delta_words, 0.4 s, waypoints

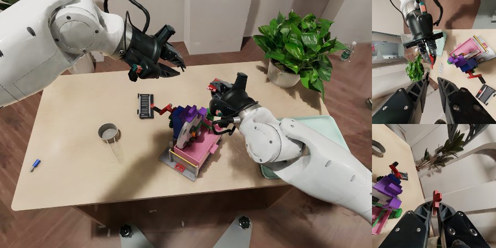R 83 505 443, -41 32 85, 25 -86 44, 5. L -19 423 429, 67 70 23, -66 71 -25, 19. Camera 816, 0 85 53, 100 0 0

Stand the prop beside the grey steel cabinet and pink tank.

R left 25 up 18 near 3 cw 3 tipleft 8 close 5 L right 10 down 8 away 4 tipnear 5 ccw 3 tipright 7 open 1
